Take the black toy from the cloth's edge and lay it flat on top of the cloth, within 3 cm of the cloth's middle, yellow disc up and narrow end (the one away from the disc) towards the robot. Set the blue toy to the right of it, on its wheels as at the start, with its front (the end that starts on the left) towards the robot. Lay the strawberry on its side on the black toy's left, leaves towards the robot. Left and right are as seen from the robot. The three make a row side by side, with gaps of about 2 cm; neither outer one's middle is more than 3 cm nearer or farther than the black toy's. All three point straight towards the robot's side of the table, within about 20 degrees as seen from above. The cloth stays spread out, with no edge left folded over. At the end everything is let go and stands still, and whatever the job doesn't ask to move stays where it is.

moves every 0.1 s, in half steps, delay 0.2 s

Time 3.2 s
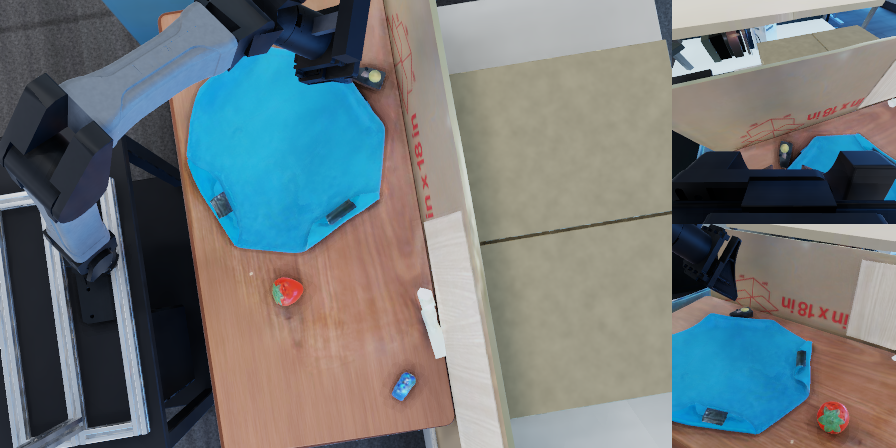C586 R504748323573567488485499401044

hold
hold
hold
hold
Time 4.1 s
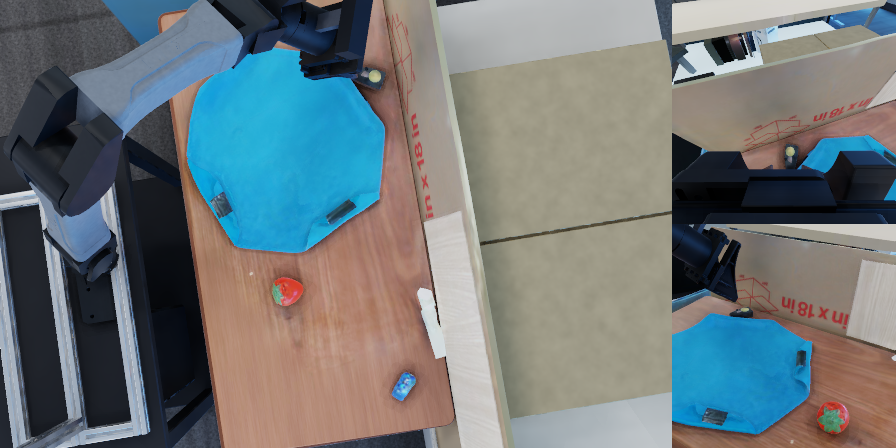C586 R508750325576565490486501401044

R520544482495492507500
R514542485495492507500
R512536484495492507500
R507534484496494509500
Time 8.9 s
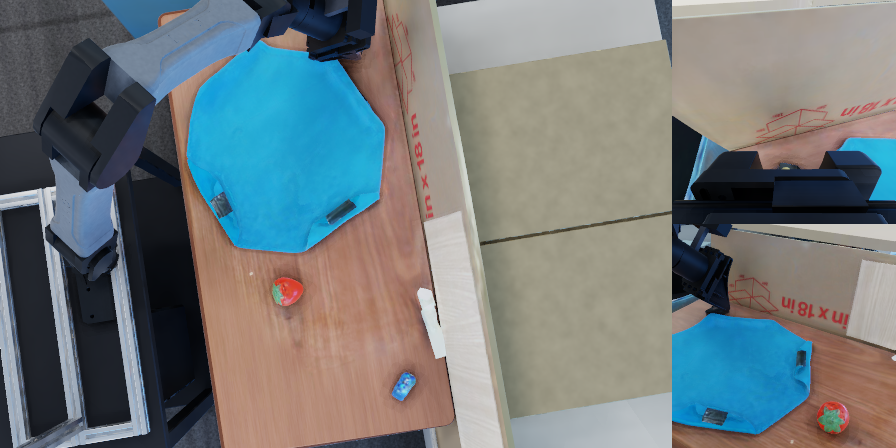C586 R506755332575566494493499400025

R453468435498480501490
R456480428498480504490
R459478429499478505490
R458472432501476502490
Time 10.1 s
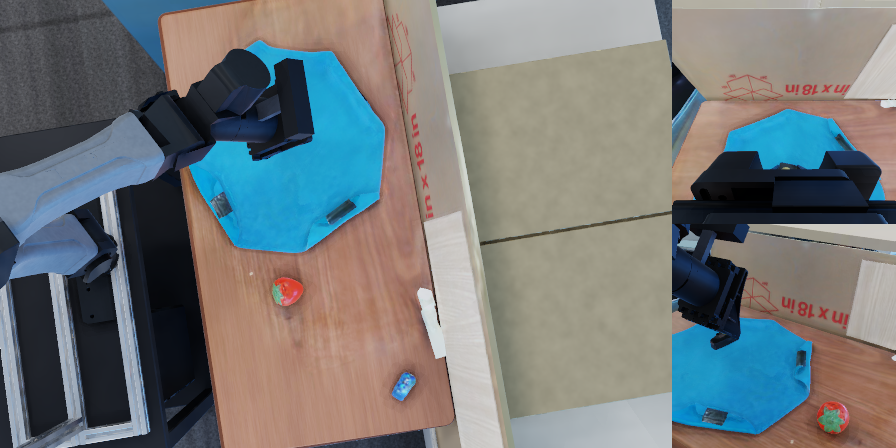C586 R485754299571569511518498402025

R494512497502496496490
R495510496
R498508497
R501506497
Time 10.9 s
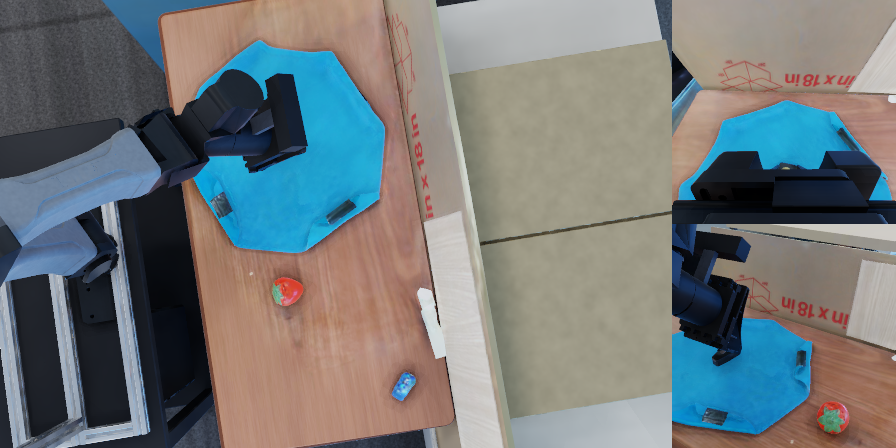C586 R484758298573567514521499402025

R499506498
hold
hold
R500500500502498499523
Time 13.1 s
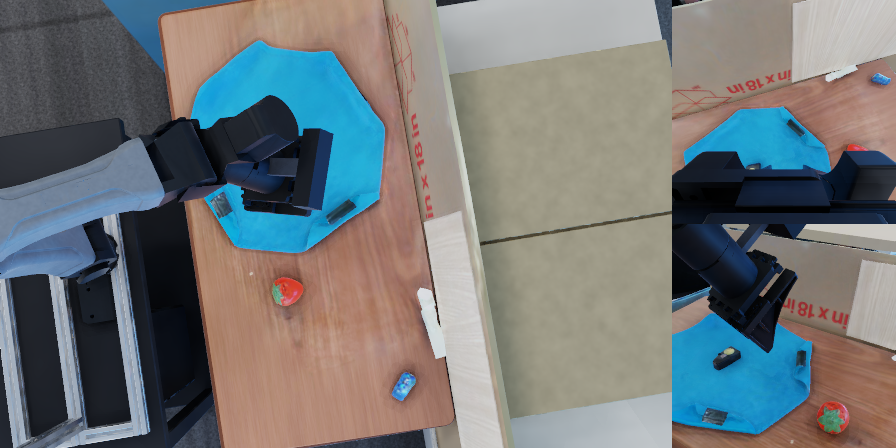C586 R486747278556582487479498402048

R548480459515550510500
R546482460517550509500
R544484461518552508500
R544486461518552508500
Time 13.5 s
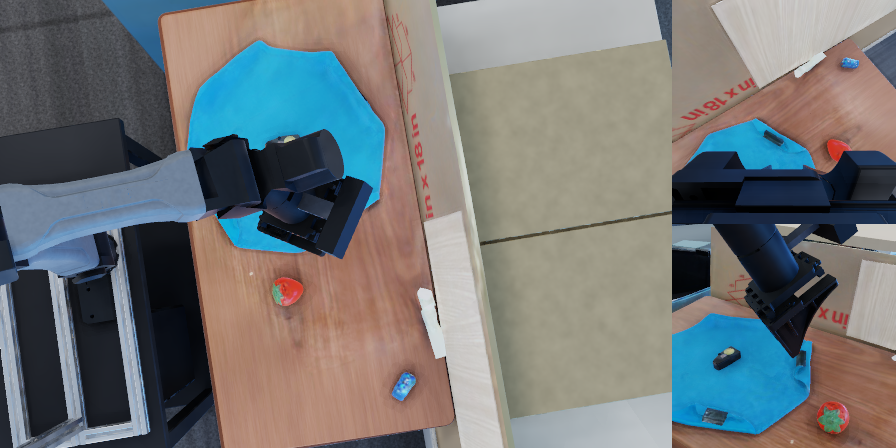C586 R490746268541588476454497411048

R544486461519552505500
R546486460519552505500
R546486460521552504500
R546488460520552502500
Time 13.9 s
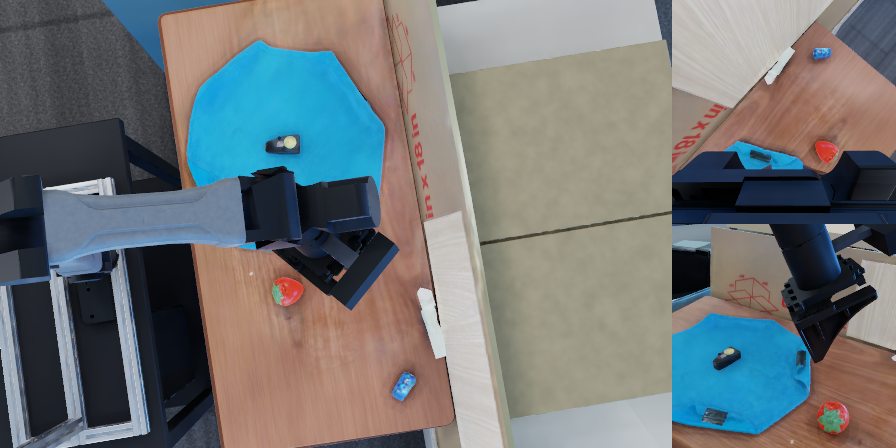C586 R494746259526593474432498426048

R544490461522552501500
R544490461522552501500
R546490460523552500500
R548490459522552499500
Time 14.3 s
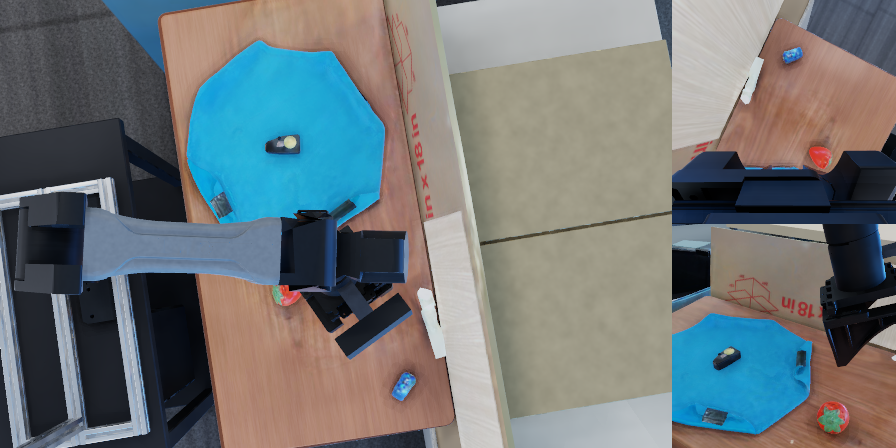C586 R498746250514596477415500447048

R547492457522552499500
R547492457522552499500
R546494455523552496500
R547494454523552496500
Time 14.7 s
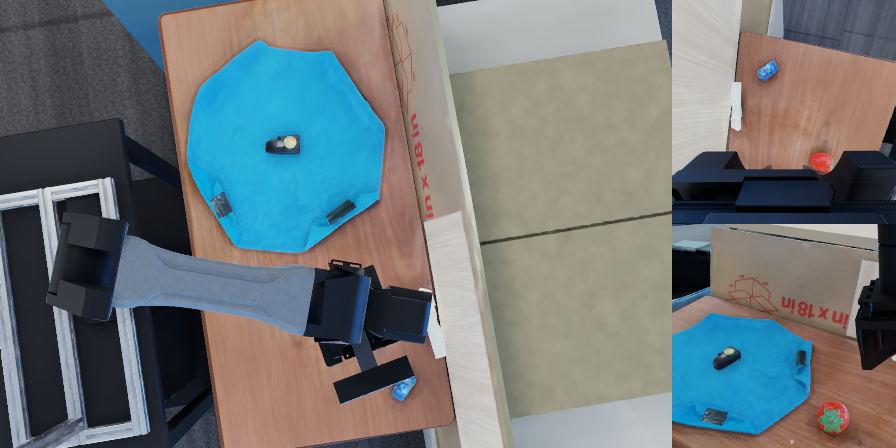C586 R503745242506599484404501471048

R546494452523552496500
R548494451522552494500
R549494449523552491500
R548494447523554491500
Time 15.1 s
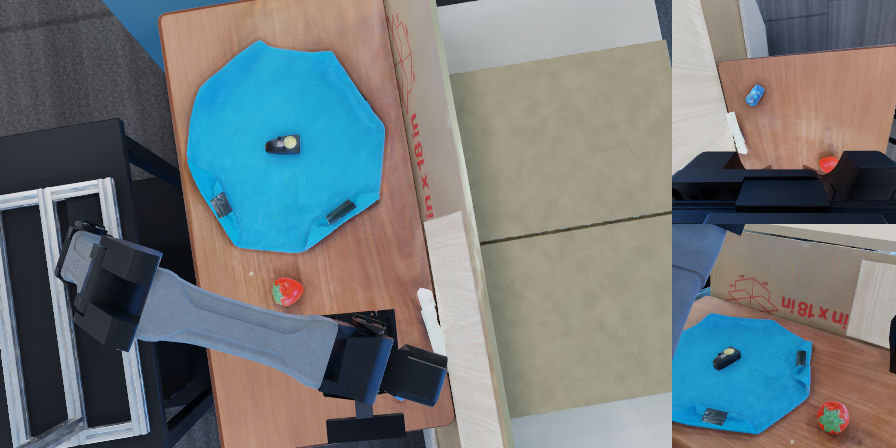C586 R508745232504600494400503497048

R550494443523554491500
R550496443523552491500
R542498462517538493500
R537498467512532493500
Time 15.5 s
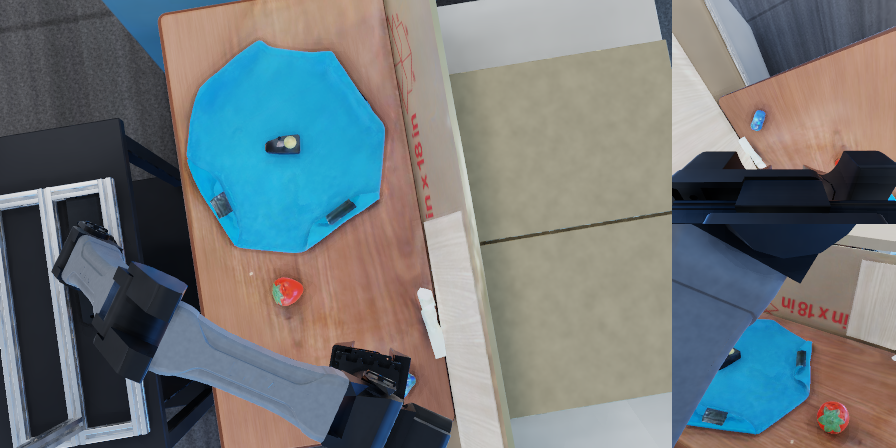C586 R513745222507600504403506524048

R536496470510528494500
R534494467510528494500
R528498465510526494500
R523500475508520498500
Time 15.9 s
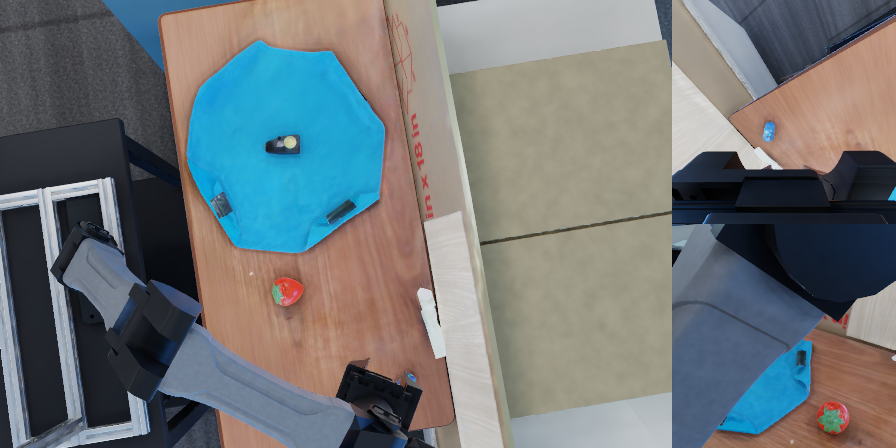C586 R517745217511599508408507537048

R521500481506516499500
R522500485505514497500
R521500484505512497500
R519500480503514498500
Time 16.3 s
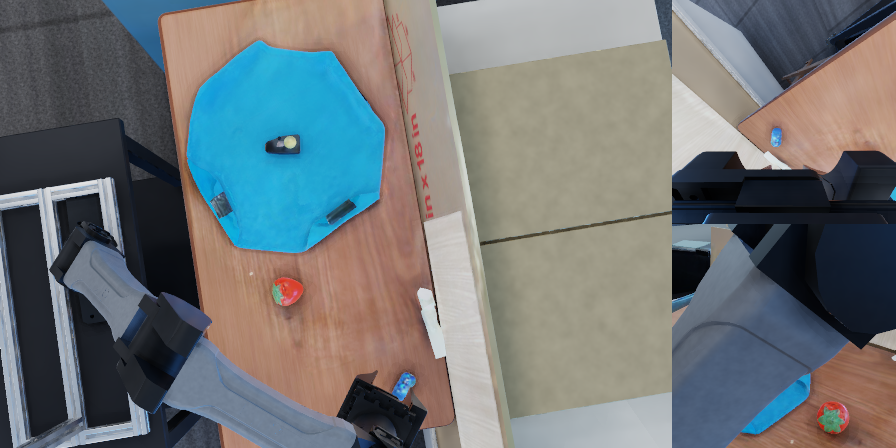C586 R519745213513599511411507545048

R519502477503514498500
R517502481503512498500
R515504487502510499500
R512502493502508499500
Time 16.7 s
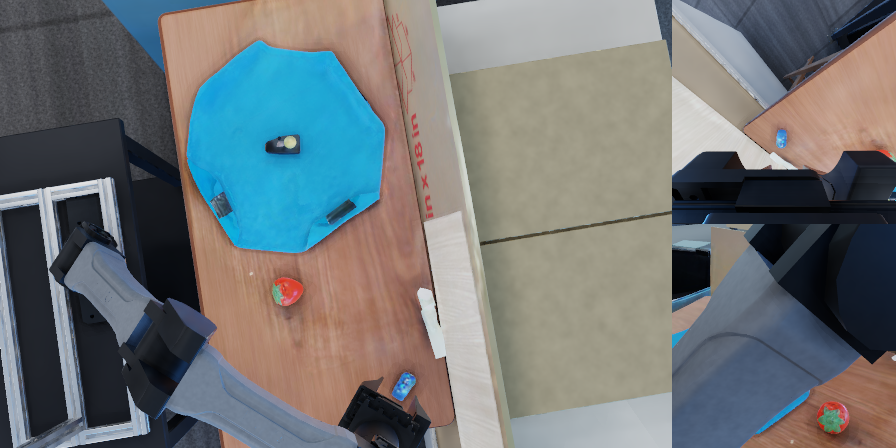C586 R520744210515598512413507549048

R511502496
R511502496
R510502497
R509502495
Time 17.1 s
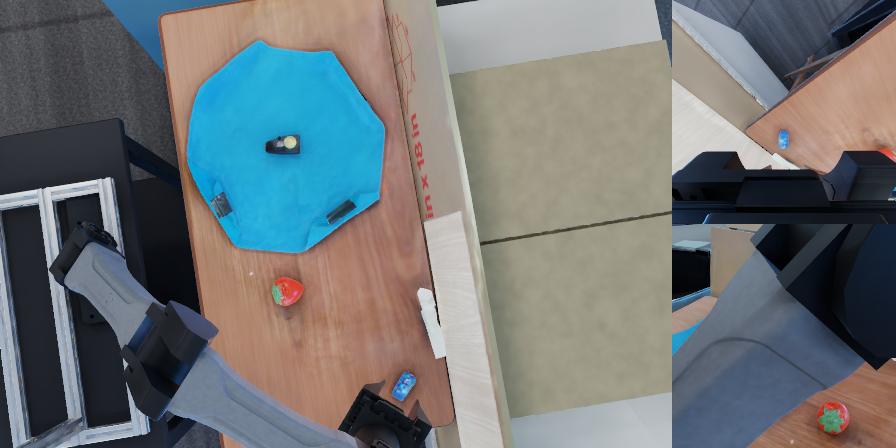C586 R521745210515598512414507550048

R509502495
R505502497
hold
hold
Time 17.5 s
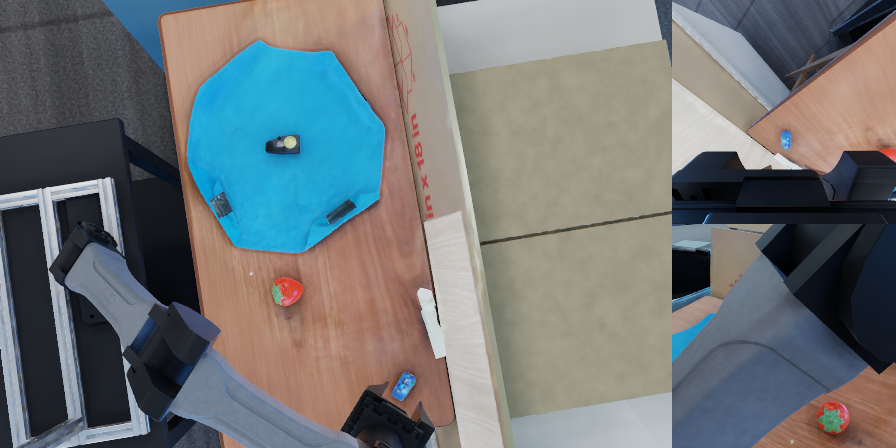C586 R522745209516598512415507552048

hold
hold
R504524502
R509544504
R504552507
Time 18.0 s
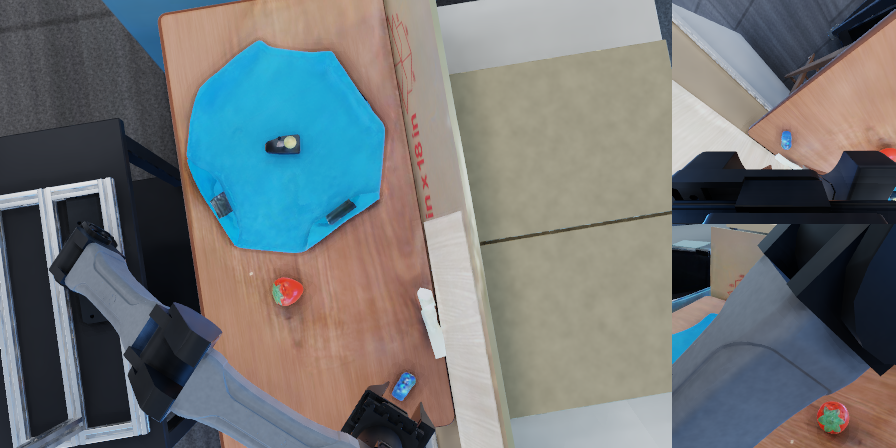C586 R522745209516598511415508552048

R495554515504498507500
R497550515504496507500
R498548517503496505500
R498546517503496505500
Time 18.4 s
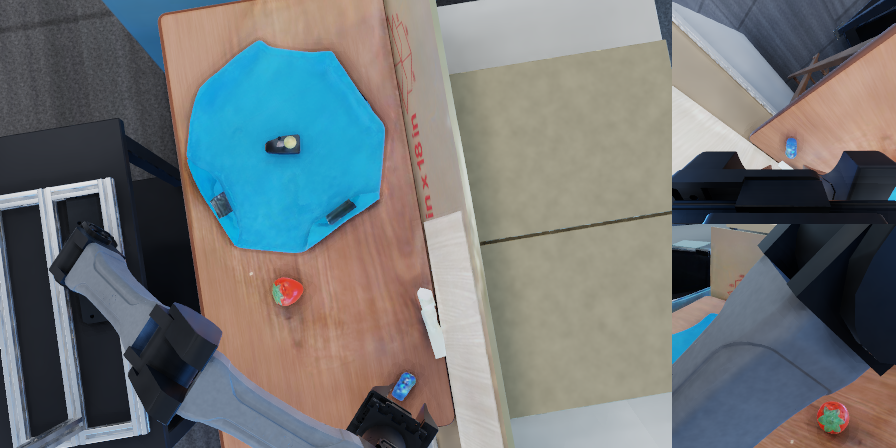C586 R524751208517598510415509552048

R494542517504498507500
R494536517503498505500
R497536518503498505500
R495536519503496505500
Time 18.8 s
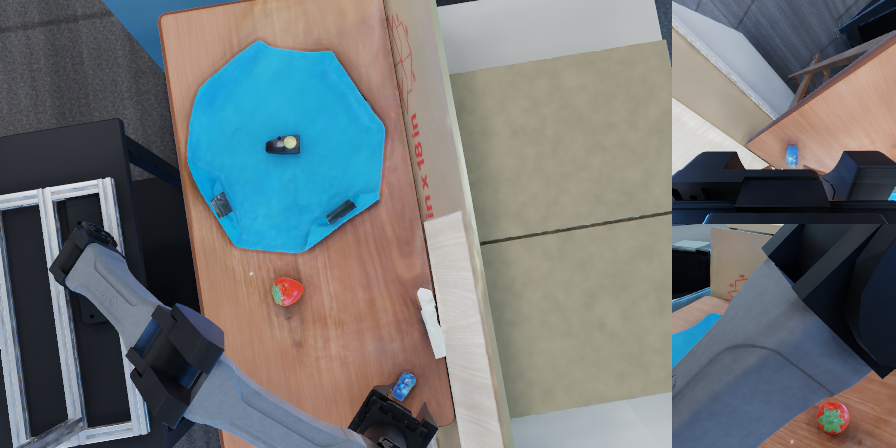C586 R525755208518598510415510553048

R497534518503496505500
R495532519503496505500
R493528520504496507500
R493524520503496505500
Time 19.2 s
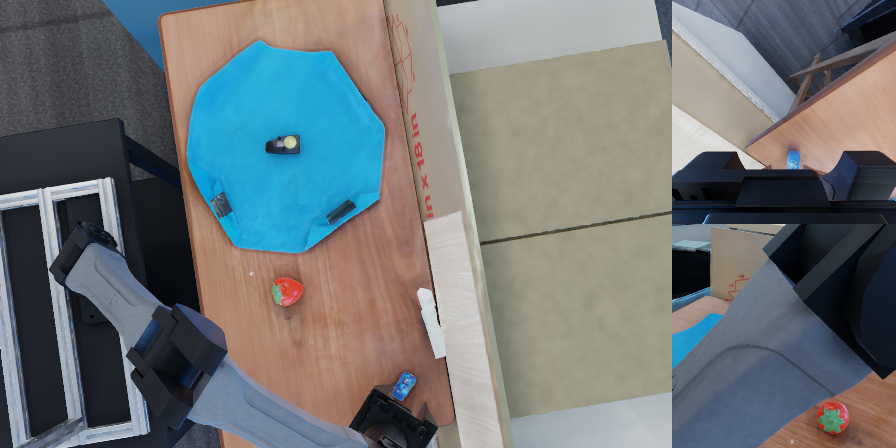C586 R525757207518598510416510553048

R495522519503496505500
R495520519503496505500
R495520519503496505500
R497518518503496505500
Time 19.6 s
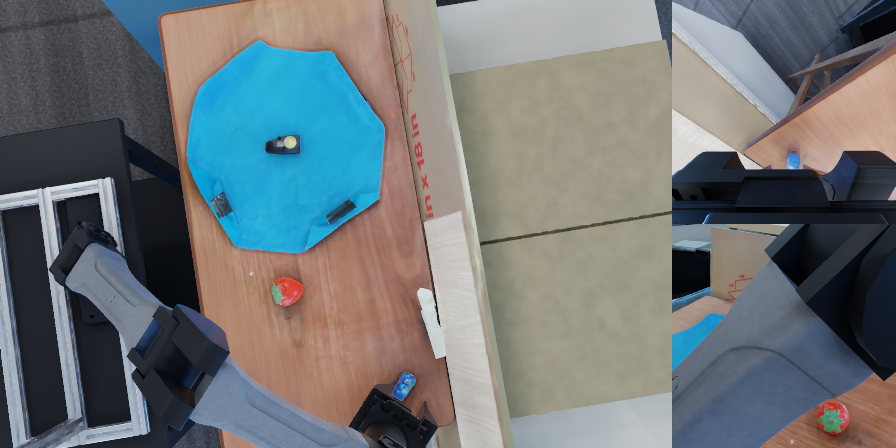C586 R525758208517598511415509553048

R497512511
R499506505
hold
hold
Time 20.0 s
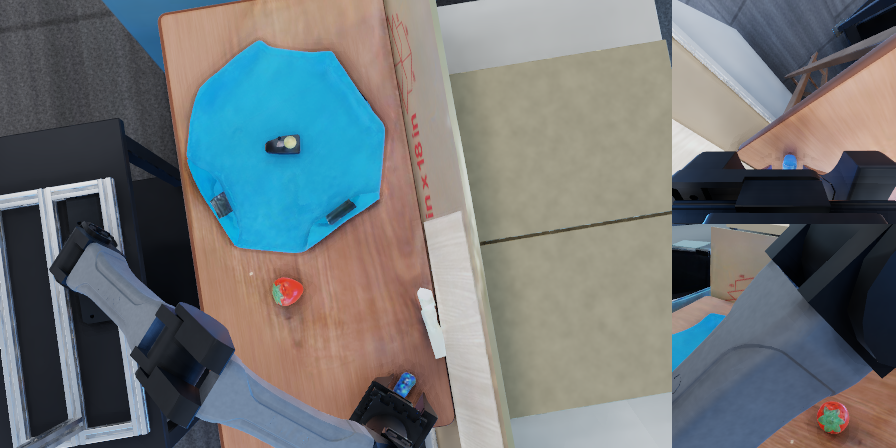C586 R525760210515598512415507551048

hold
hold
R497498499500500500460
R497498499500500500460
R499498498499500498468
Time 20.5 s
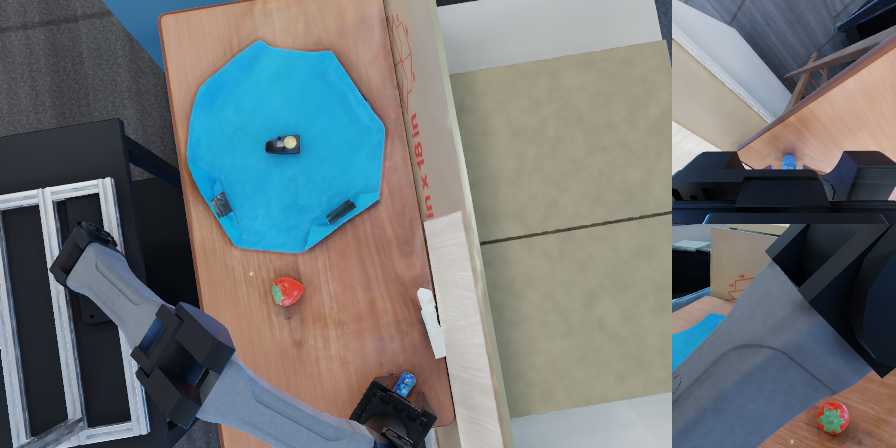C586 R524760210515598512415506551032

R499498498497500499483
R499498498497500499483
R498498497498500501483
R496498498
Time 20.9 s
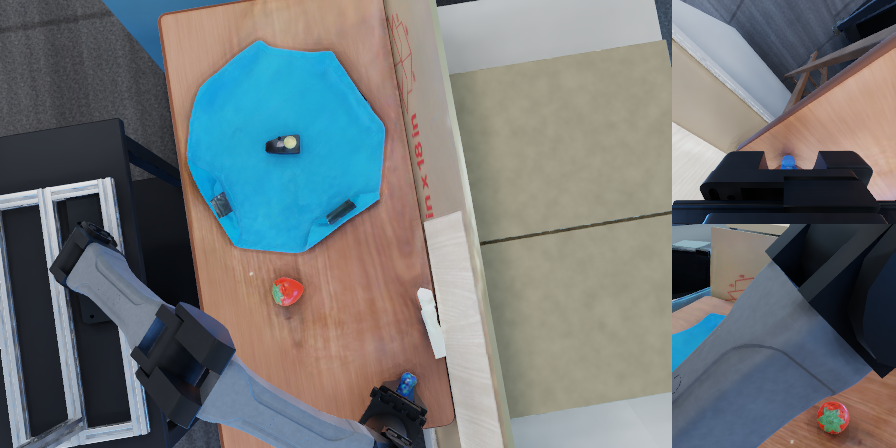C586 R525760210515598513414506551018

R498498497
R498498497
R498498497
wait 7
R499476503496498493490
R499452505493494488490
R490424515492478486490
R492398523491464484490
R488394539492454486490
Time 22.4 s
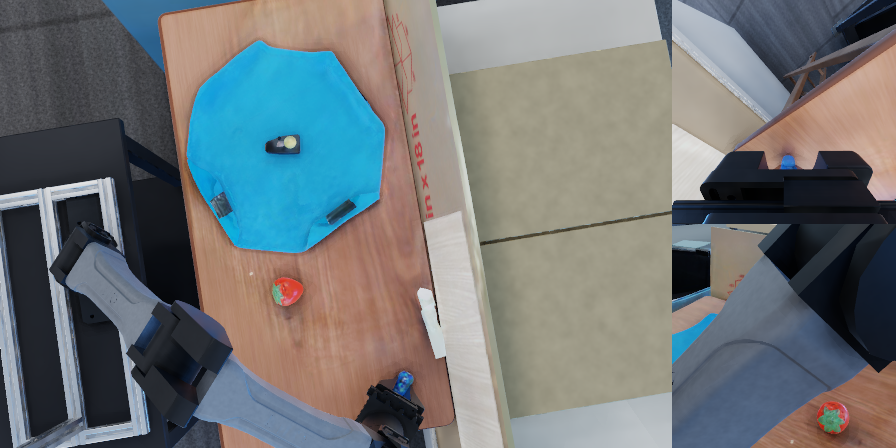C586 R523759211514598512413507549018

R494396550492446482490
R492416558493444483490
R488434563495442487490
R485448562497444488490
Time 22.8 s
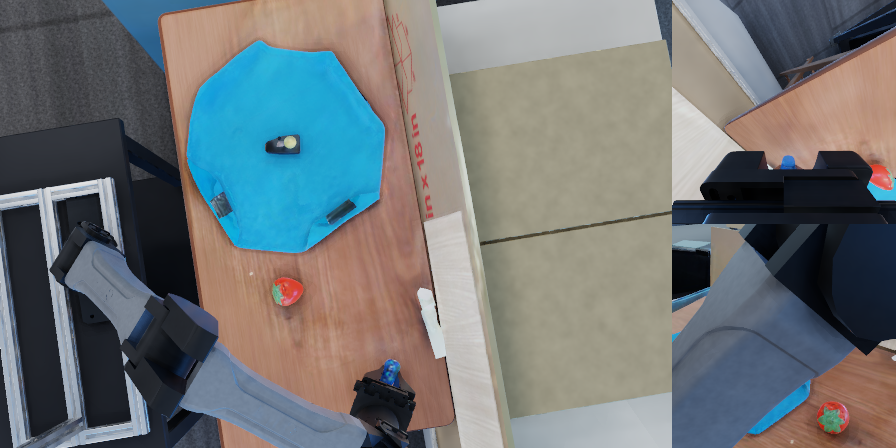C586 R517750219509598515404505528018

R482456561498444489490
R478460559499444491490
R473466562500444493490
R472472560500444493490
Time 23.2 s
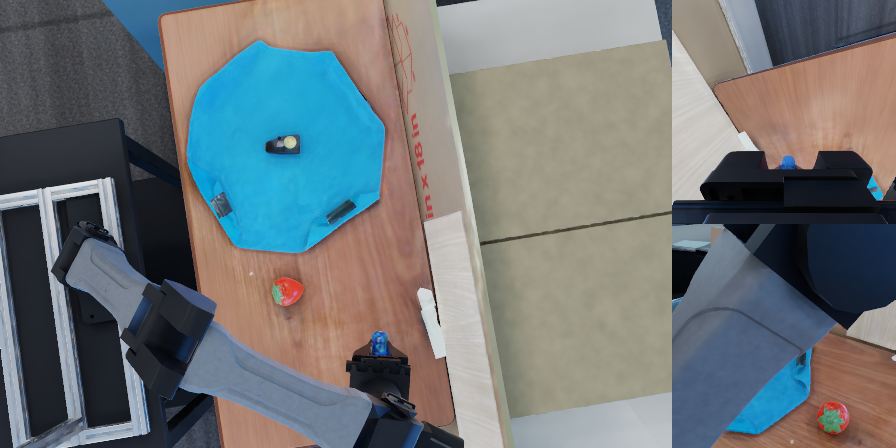C586 R513747228504598518400504500018

R470474559500444493490
R469474557500444493490
R470474556499444491490
R469474555501444490490
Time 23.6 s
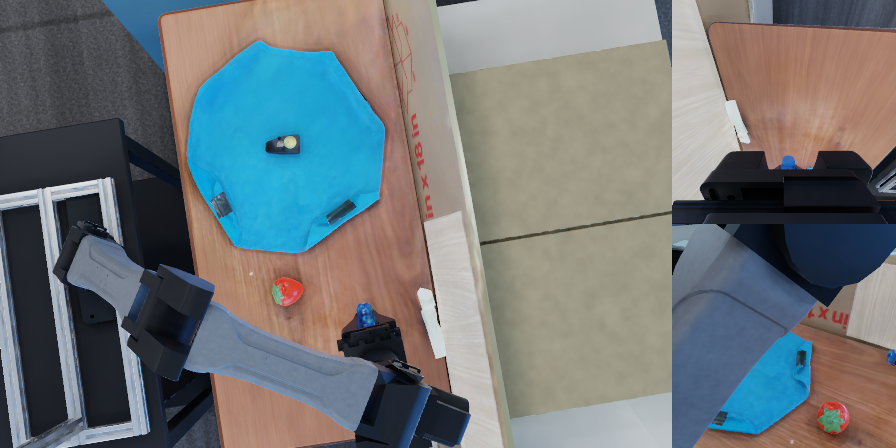C586 R508747238497598520404503472018

R469474555501444490490
R471476554501446490490
R471476554499446491490
R471478554499446491490
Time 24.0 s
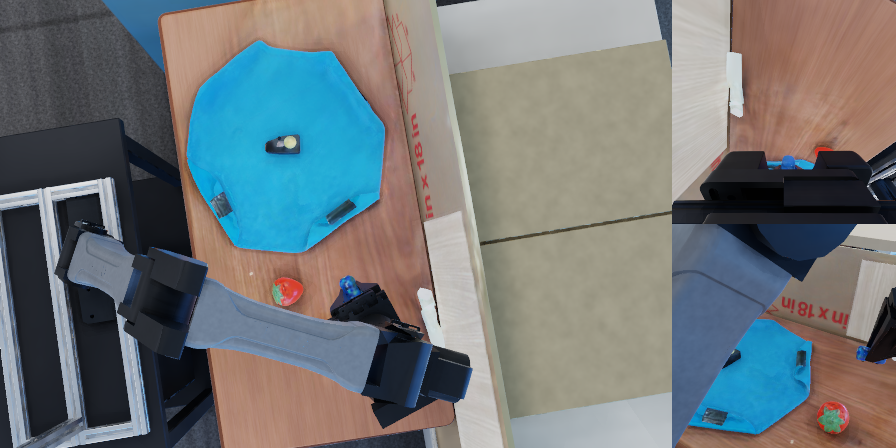C586 R503746247492598520416503446018

R471478554501446490490
R468478553501446490490
R470478552501446490490
R471480554501446490490
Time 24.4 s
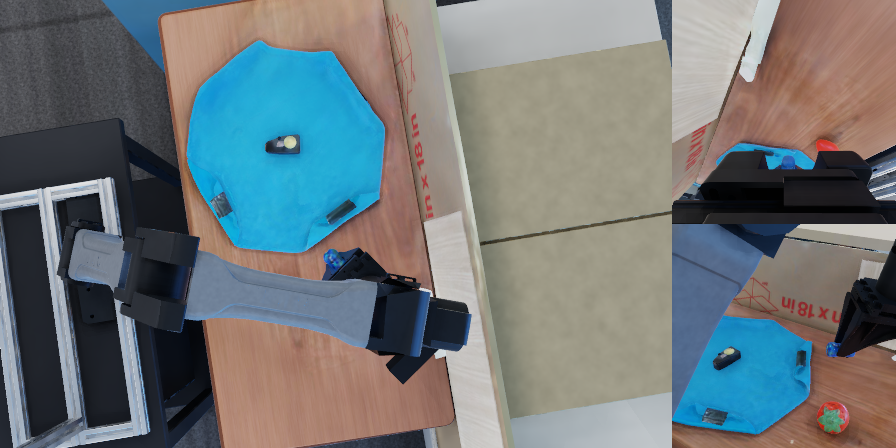C586 R498746257486597518434504425018

R472482555501446490490
R472484555502446492490
R470482556502446492490
R470484559504448491490
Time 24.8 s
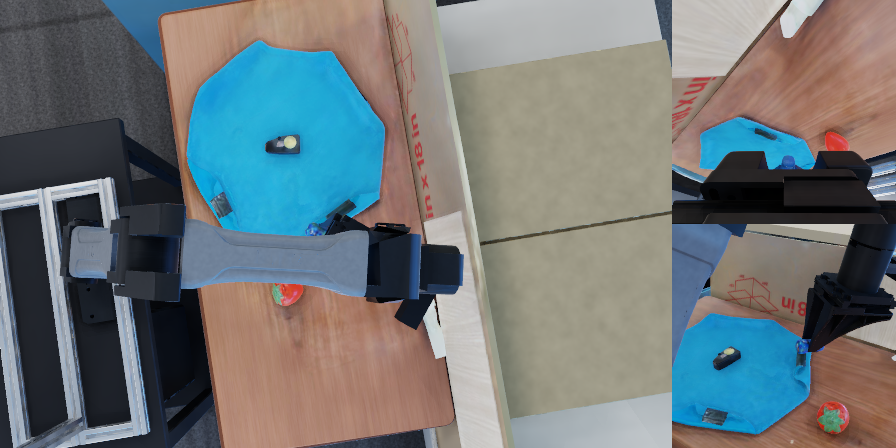C586 R492745266482597513458504409018

R469482562504448491490
R468490565504448491490
R467498567504448491490
R473518557504452491490
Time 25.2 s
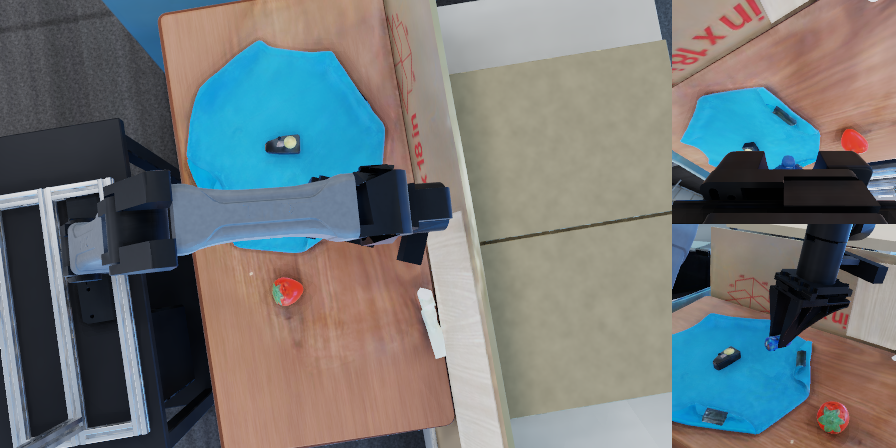C586 R485745277478597508485505401018

R479530544504458491490
R486530529503468494490
R493524516503480494490
R501522509503488494490
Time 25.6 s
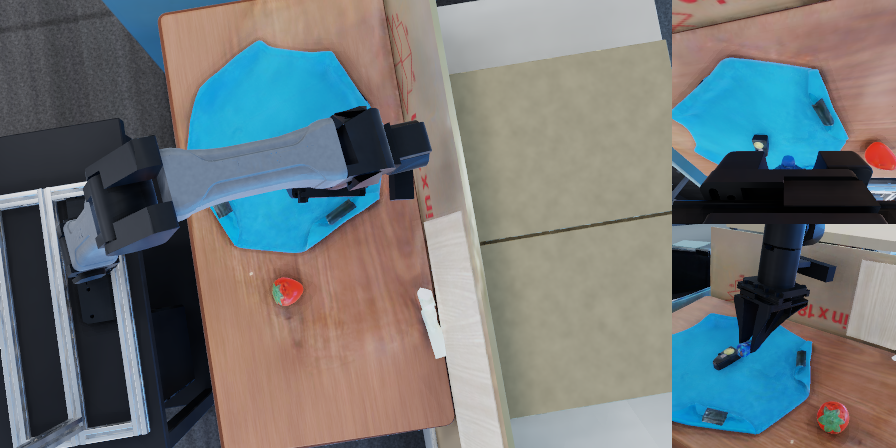C586 R480751285477597503509506401018

R501520506503494494490
R503516505504496495490
R502514508504496495490
R505510509504496495490
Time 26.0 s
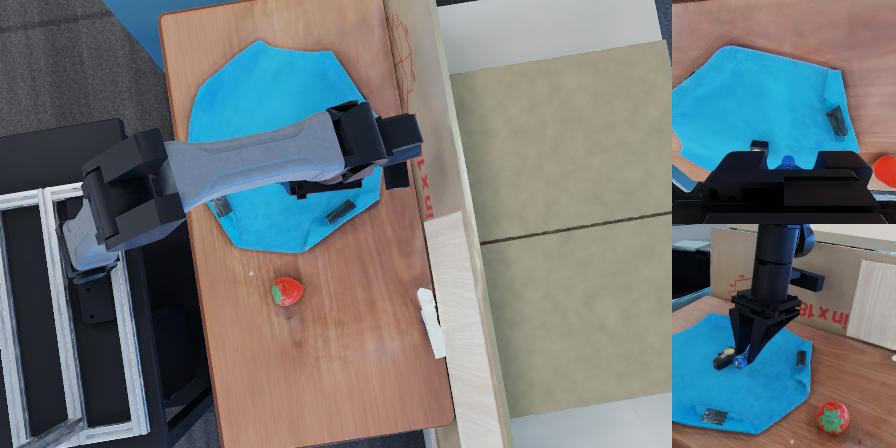C586 R480756285478598503513506401018

R503510510
R503512510
R502516508
R502512508
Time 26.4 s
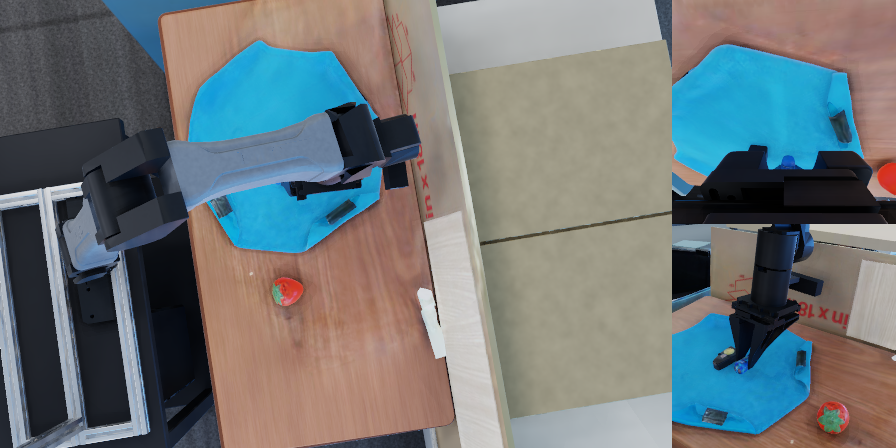C586 R480758285479598503514506401018

R502506508
R502504508
R502504508
R502502508
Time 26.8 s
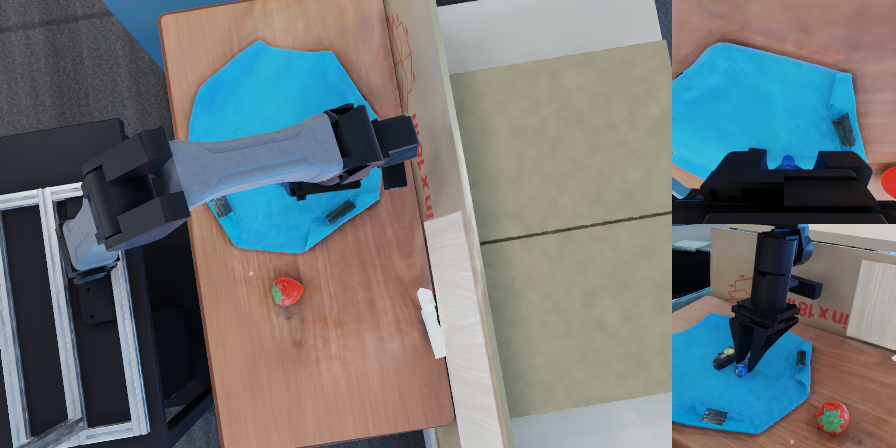C586 R480759285479598503515506401018

R505502509
R502500508
R503500505
hold
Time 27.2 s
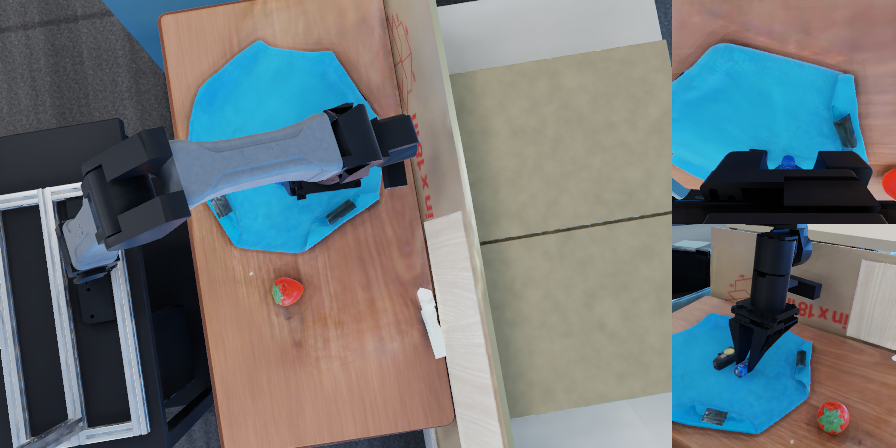C586 R480760286480598503515506401018

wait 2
R501500502500500500516
R501500502500500500516
R501500502500500500515
hold
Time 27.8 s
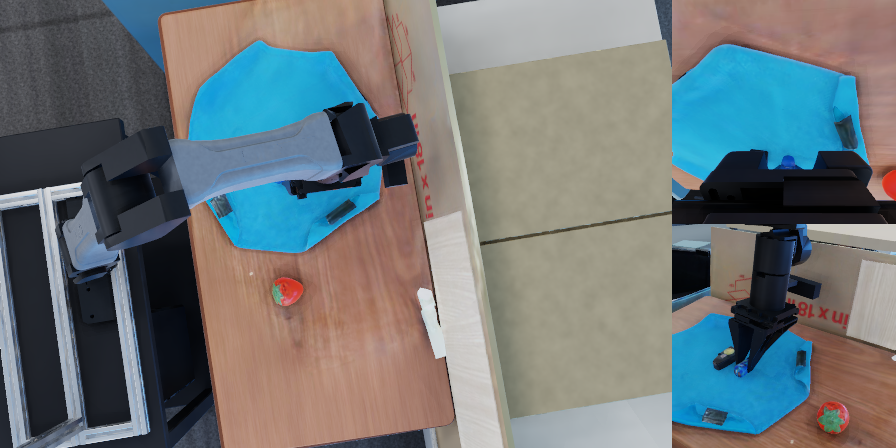C586 R480760286480598503516506401035

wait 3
R503476501503500494500
R505452501506500487500
R506422483507498473500
R509394467510494457500
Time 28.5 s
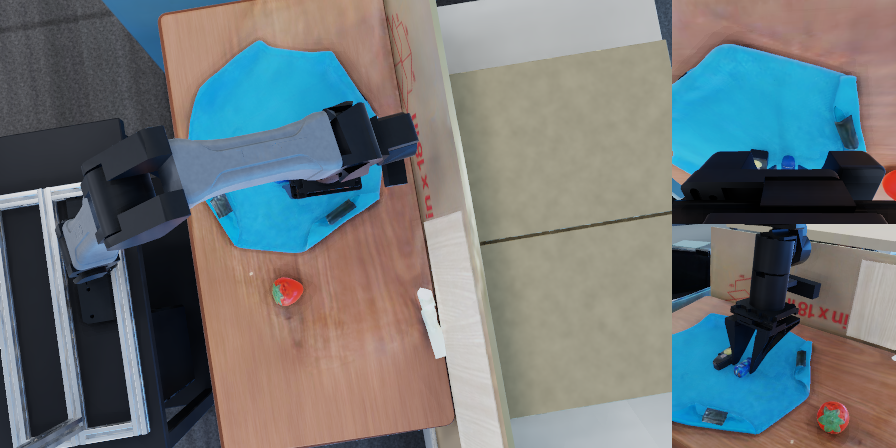C586 R480759286480598503516506401032

R497408439508492454500
R489442414504492459500
R485478410497494471500
R480496405495490475500
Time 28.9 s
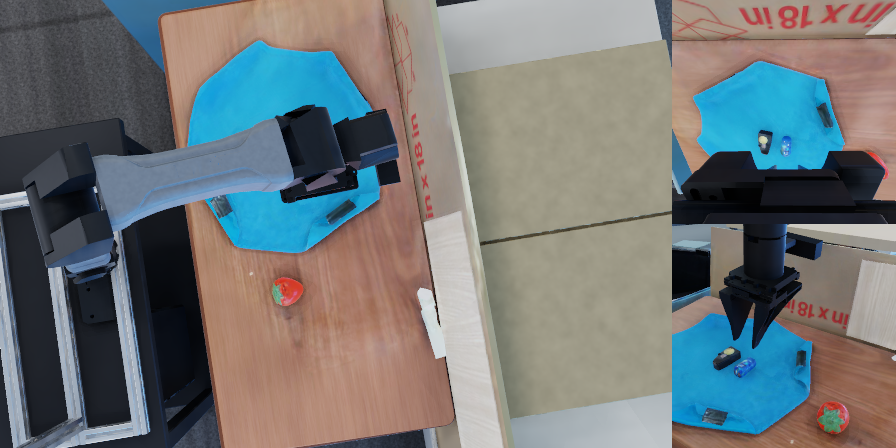C586 R481745281505599511521509403032

R480498405496488470500
R479494413497488471500
R479490413498488469500
R479496413502486467500
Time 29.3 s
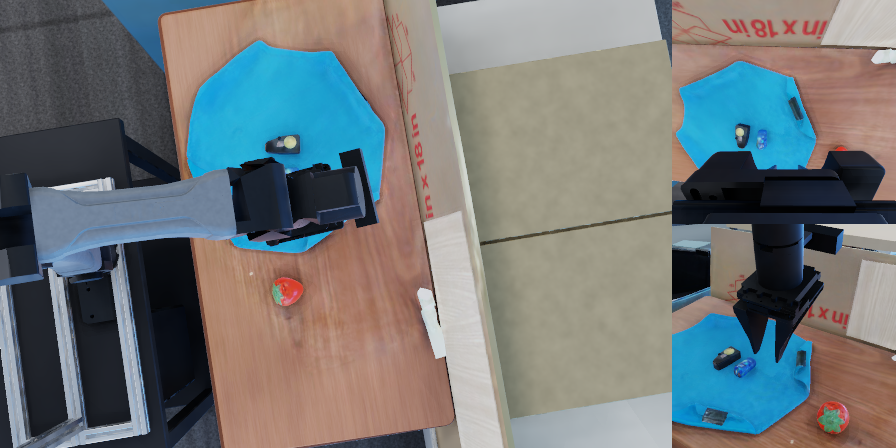C586 R479745267520598510525505403032

R478498430502488476500
R479498440505486476500
R484500452506486478500
R481500451507488480500
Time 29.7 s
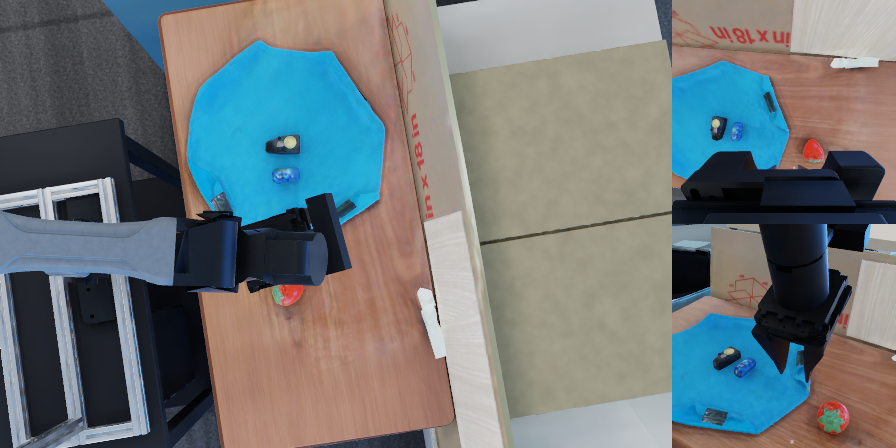C586 R478744255535593511528501404032

R484500461506488483500
R489500476505490485500
R487500482505492488500
R487500485504494491500
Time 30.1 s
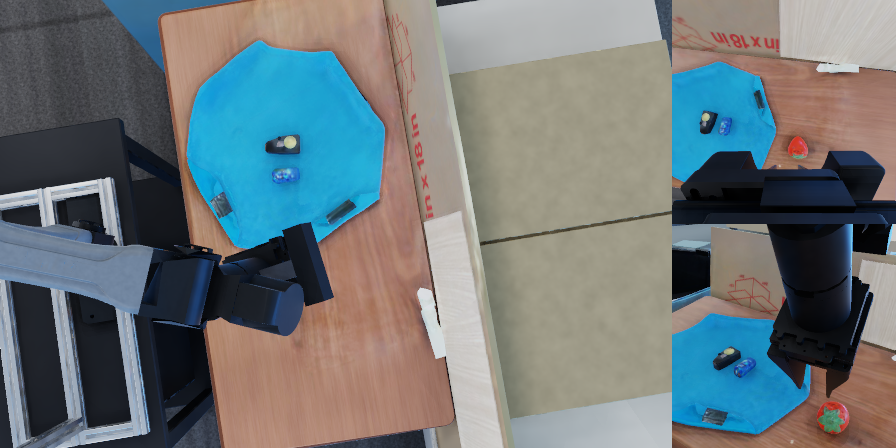C586 R476745247543589515531501405032

R487500482504496491500
R490500483504496491500
R488500484503496494500
R488500484503496494500
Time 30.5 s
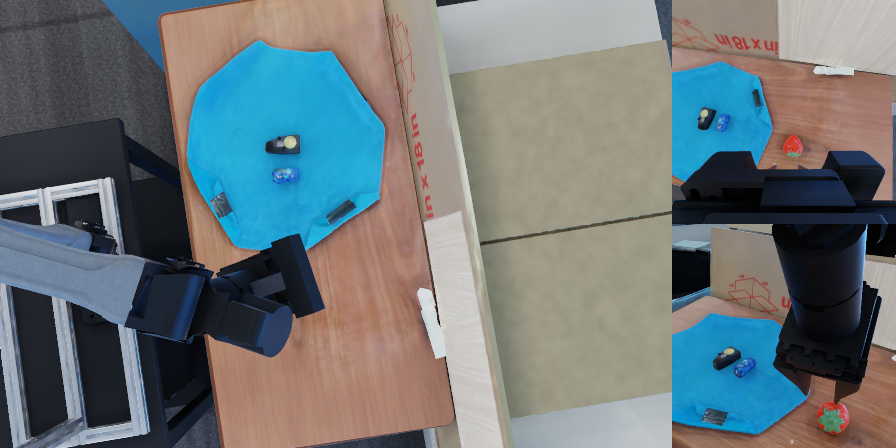C586 R475745244546587517533501406032

R489500485503498494500
R489500493503498494500
R489500497
R491500501
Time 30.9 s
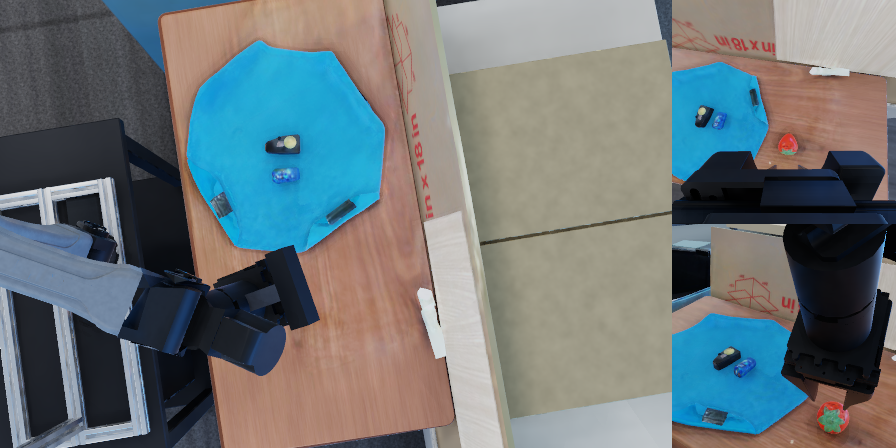C586 R475745242548586519534501406032

R492500498
R492502498
R492502498
R493500500
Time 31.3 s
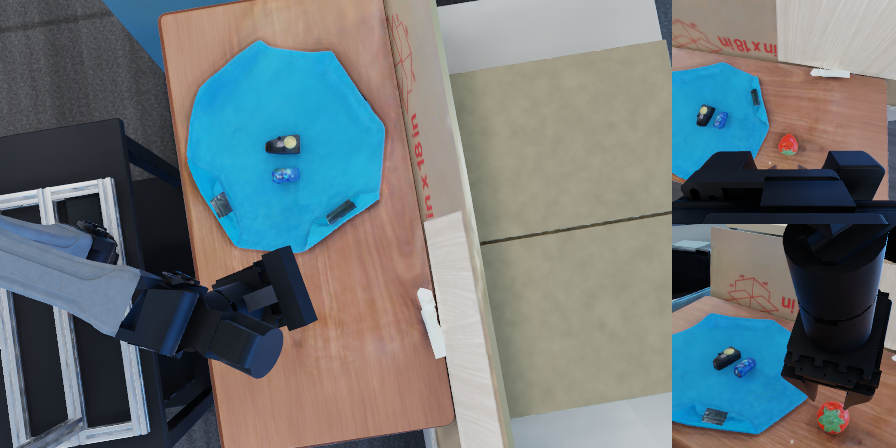C586 R475744242549585519535501406032

R496500500
hold
hold
hold
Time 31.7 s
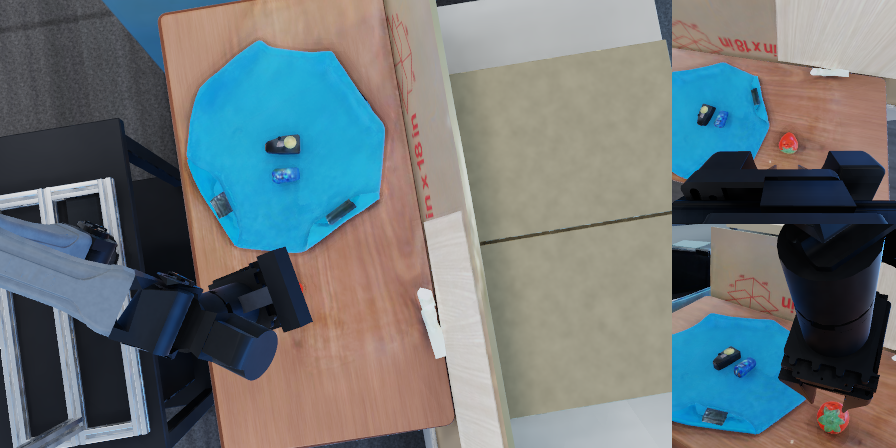C586 R474744242550584520535501406032

hold
hold
R514520504498502501532
R523538508498504501532
R518542511500504504518
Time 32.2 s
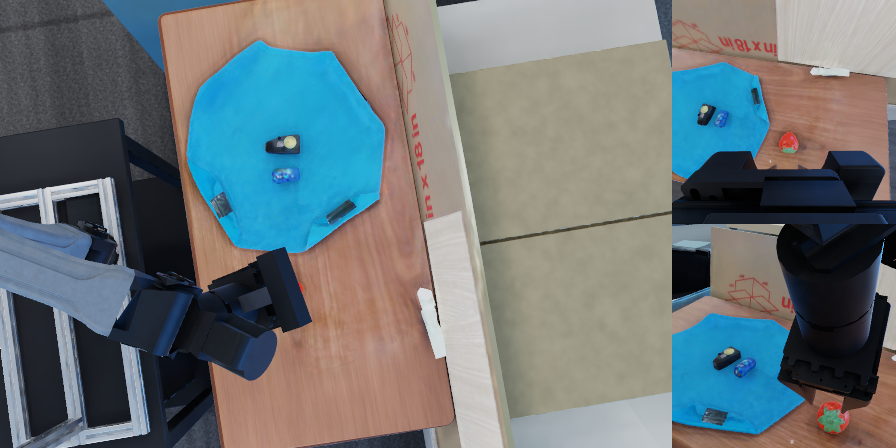C586 R475745242551584519535500406046

R510548513503506512500
R509542508502506511500
R511538507501506509500
R507536508501506509500
